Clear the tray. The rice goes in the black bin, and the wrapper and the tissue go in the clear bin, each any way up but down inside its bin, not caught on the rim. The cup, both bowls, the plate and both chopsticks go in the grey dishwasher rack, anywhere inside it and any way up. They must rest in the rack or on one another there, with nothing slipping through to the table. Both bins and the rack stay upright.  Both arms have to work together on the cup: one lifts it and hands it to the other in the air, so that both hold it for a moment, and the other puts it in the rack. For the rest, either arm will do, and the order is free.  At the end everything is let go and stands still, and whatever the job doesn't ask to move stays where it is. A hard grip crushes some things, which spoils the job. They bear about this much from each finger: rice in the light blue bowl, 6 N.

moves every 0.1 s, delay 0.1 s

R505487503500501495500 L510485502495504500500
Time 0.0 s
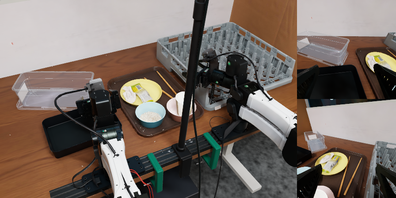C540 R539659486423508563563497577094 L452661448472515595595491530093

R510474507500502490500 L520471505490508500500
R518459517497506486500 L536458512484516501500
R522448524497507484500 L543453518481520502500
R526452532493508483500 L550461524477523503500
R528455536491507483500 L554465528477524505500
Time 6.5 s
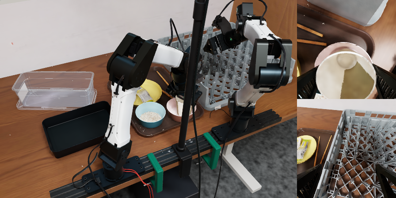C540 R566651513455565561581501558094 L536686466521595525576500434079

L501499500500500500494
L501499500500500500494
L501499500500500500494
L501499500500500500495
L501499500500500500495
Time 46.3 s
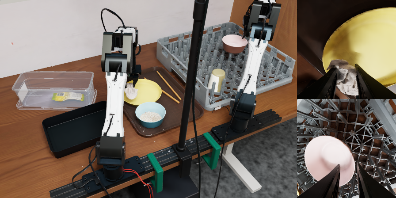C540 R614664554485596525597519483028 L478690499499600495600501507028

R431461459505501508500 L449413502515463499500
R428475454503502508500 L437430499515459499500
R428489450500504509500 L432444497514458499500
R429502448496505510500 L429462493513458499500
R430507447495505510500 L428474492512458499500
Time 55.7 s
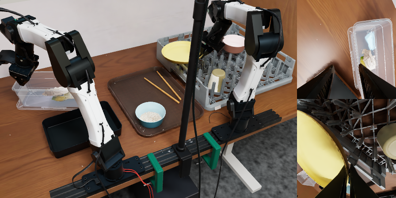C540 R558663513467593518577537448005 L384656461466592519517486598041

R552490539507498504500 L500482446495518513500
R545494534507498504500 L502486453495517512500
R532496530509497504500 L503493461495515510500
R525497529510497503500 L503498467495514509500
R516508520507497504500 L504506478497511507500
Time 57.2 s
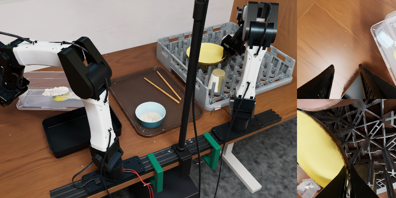C540 R585676528469592522575538445005 L380657435455587520540500591041

R498499501 L505506500
R498499501 L505506500
R498499501 L505506500
R498499501 L504503500
R498499501 L502499500
R498499501 L501497500
R498499500 L501497501
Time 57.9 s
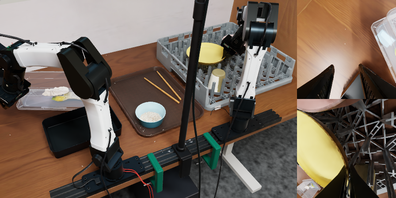C540 R585676528469592522574538445005 L380660434456588519541500591041

R498499500 L501497500
R498499500 L501497500
R498499500 L501497500
R498499500 L501497500
R498499500 L501497500
R499498500 L501497500
L501497500
L501496500
L501496500
L501495500
L501496500
L500495500
L501495500
R499499500500500501524 L500495500
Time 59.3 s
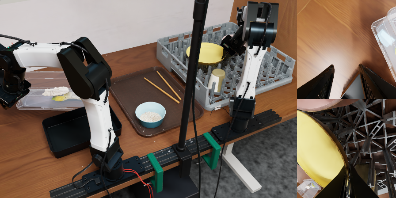C540 R584677528468592522574539445005 L381660434456588520541500591041

R500499500500500501524 L500495500
R500499500500500500513 L500495500
L500495500
R502500500 L500495500
R502500500 L500495500
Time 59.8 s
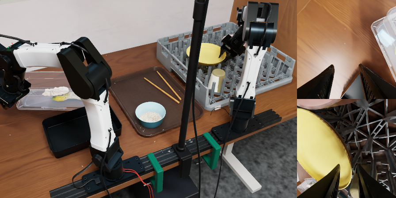C540 R584676528467592522573540445028 L381660434456588520541500591041

R507474500504499497500 L500496500
R512449500508498496500 L500498500
R490436498511487492515
R466434497513477489515
R445454489509469486523
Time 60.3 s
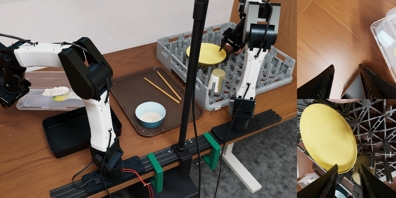C540 R581664525466592521578540451040 L381659434456587520541500591041

R439470487507466484517
R440492487504466482519
R442505490502466481512
R441514495504467480510
R440521500506467481505
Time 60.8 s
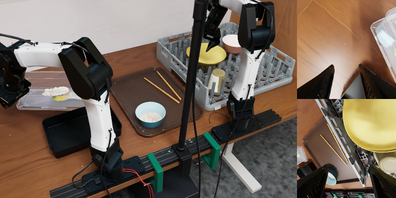C540 R549656516471595509596529498072 L381659434456587520541500591041

R441527499508467481500
R441530500509467482500
R451534500508471483500
R459535503507475485500
R478540502505482486500
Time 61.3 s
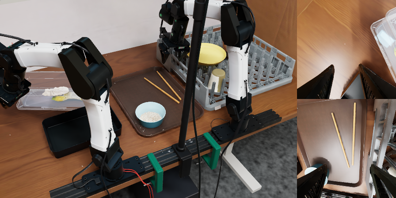C540 R522669509486599502589511544075 L381659434456587520541500591041

R489546501503486487500
R500545502502492490500
R507547501500496490500
R509534503500500492500
R508521503501503493500
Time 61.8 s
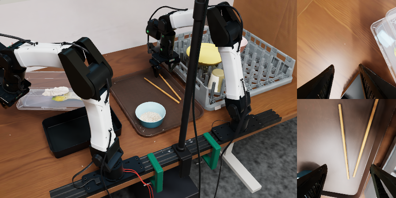C540 R515683508493600502582505556075 L381659434456587520541500591041

R507512504502503494500
R507510504502503495500
R507510504502502495500
R507510504501501495500
R507509505502501495500
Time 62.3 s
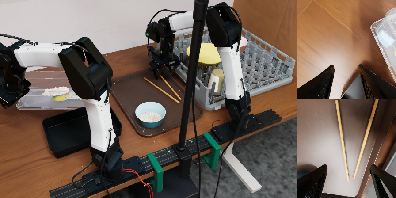C540 R516685507494600501583504555075 L381659434455587520541500591041

R506509505502501495500
R506509505502501495500
R506509505502501495500
R506509505502501495500
R507509505502501495500
R506508503501501495500
R505507502500501496500
R503505501
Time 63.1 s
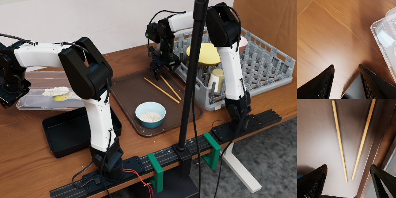C540 R517686508496600503584501555075 L381659434455587520541500591041

R503504501
R503504501
R503504501
R503504501
R503504501
R503504501
R502503501
R501501500
hold
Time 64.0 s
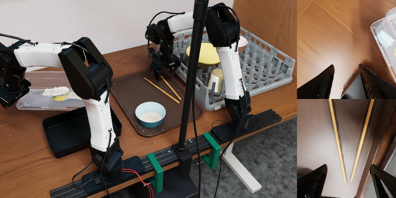C540 R517687509498600503584500555075 L381659434455587520541500591041

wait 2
R502508499
R503518499
R504527498
R505530497
R505529497
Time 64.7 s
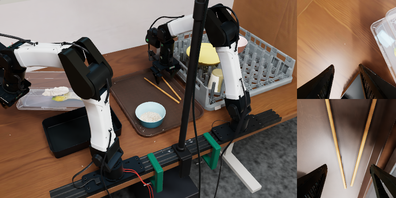C540 R518693508498600504584500554075 L381659434455587520541500591041

R504526498
R503516499
R502508500
R501503501
R500502501
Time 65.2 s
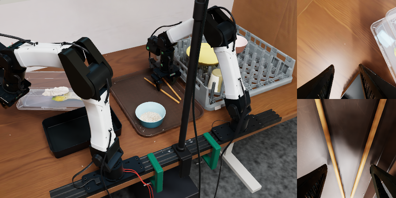C540 R519700508499600502584499554075 L381659434455587520541500591041

R500502501
R501502501
R501502501
R501502501
R501502501
R501502501
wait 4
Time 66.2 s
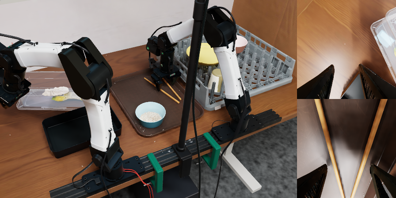C540 R518701508499600503584500554075 L381659434455587520541500591041

R500509500
R500517500
R502515499
R503512497
R504512496498501498491
R505512496498501498491
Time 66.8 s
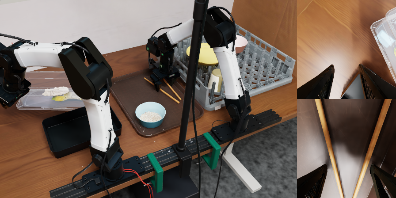C540 R517702509497600505584500555073 L381659434455587520541500591041

R506512495498501498482
R506512494498501497482
R507512493497500497482
R508511493497501496482
R509511494497501496482
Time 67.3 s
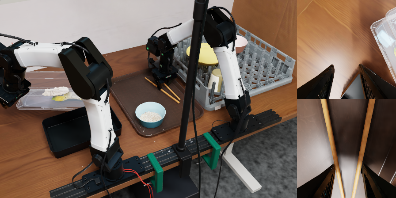C540 R516702509495600506584502555042 L381659434455587520541500591041

R509511494497501495482
R510511495498501495482
R510511495498501495485
R512511496498501494493
R512511497498501494500
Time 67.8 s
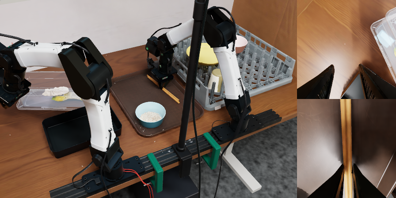C540 R515702508493600504583504555014 L381659434455587520541500591041

R512511497499501494500
R512511497499501494500
R508486501501501496505
R503460506503501499500
R510438515505501500500
R510418528508500505500
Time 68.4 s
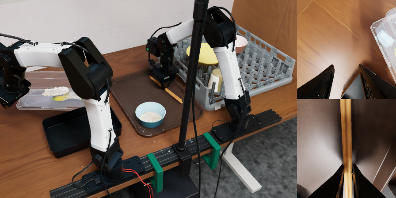C540 R519700506500600500583500555014 L381659434455587520541500591041

R518408540512501508500
R524408543513501508500
R528423542508501508500
R527436540504500508500
R532443544505500509500
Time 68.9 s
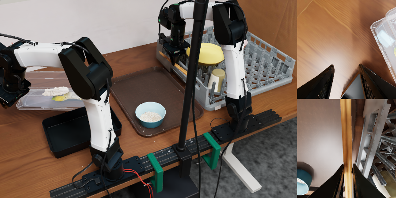C540 R530673519498600505586499550014 L381659434455587520541500591041

R535449547506500508500
R541464551506500507500
R545474553506499506500
R542488553507498506500
R537497553508498506500
